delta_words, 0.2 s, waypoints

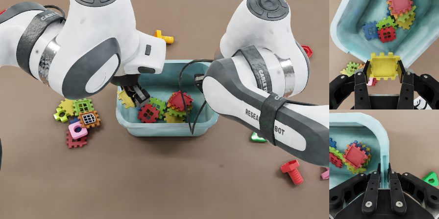R 130 756 350, -12 99 -1, 99 12 0, 14. L -73 690 320, 5 100 0, 60 -3 -80, 50. Camera 856, 1 93 38, 100 -1 0

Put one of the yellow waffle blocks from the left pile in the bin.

R right 0 close 14 L right 36 down 17 away 23 ccw 2 tipleft 3 close 14
